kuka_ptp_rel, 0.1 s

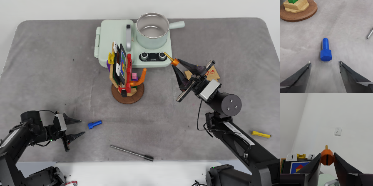R joints 9 74 31 74 -42 3, 334 -135 333, 57 74 36, 70 -67 25, 22. L joints 22 76 26 -35 55 88, 214 232 41, 33 -74 -59, -92 -39 -2, 46. Camera -12 -12 873, 42 -1 -91, -1 -100 0

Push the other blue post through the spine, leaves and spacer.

R: GRIP(0.0)
L: PTP_REL {A1 -1.20, A2 0.12, A3 -0.85, A4 2.52, A5 -0.07, A6 -2.00}
L: GRIP(46.3)
